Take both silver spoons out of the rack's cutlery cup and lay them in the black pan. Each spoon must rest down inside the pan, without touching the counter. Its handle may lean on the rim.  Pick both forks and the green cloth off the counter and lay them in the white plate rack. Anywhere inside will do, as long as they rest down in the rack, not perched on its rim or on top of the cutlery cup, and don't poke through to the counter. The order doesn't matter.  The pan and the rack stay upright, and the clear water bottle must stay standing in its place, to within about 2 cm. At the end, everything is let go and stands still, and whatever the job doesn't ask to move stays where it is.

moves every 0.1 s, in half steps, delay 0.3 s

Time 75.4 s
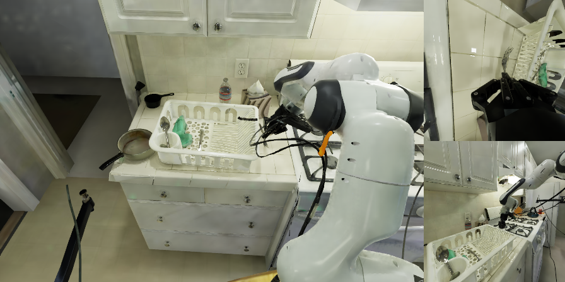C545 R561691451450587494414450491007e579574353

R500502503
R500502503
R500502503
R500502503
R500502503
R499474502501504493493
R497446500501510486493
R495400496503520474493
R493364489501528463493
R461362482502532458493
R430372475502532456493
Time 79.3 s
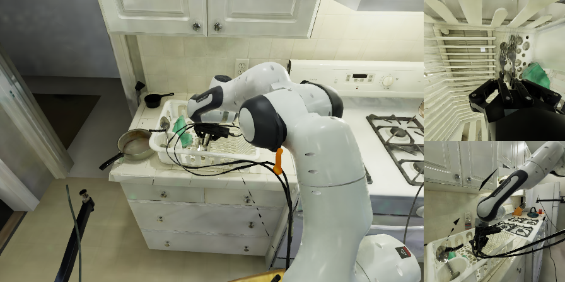C545 R495700450480598502403480512019e544578352

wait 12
R501468498
R501440498
R491398493
R481368482495496496500
R449366462491492493500
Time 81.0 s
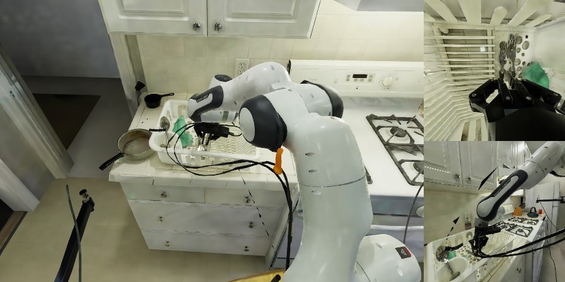C545 R495699451479598503403479512019e544577352

R417378450489488489500
R385412439488486486500
R364446436488484483500
R362476439488484483500
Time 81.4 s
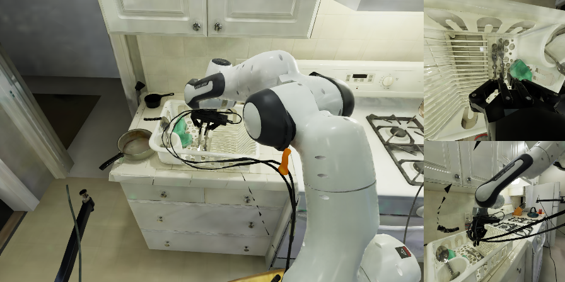C545 R491682450480598502403480510019e544571347

R367492449488484483500
R391504467490486484500
R411512483491488485500
R437516496493492489500
